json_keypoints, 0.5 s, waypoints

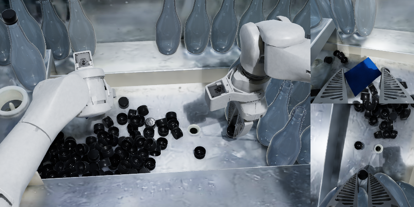R 594 -215 72, 6 0 -100, 97 22 6, 27. L 703 146 80, 57 11 -82, 17 -99 -1, 104. Camera 20 17 981, 59 -3 -81, -6 -100 0
{"right": {"points": [586.8, -215.1, 192.2, 571.2, -219.7, 71.0, 617.1, -209.4, 73.9]}, "left": {"points": [634.6, 132.9, 177.5, 713.5, 84.3, 79.1, 692.3, 206.8, 80.1]}}

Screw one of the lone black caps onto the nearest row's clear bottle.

{"right": {"points": [586.3, -214.6, 194.3, 572.8, -218.2, 73.2, 614.5, -209.2, 75.8]}, "left": {"points": [634.7, 132.4, 179.7, 712.8, 84.6, 81.3, 692.2, 204.2, 81.6]}}
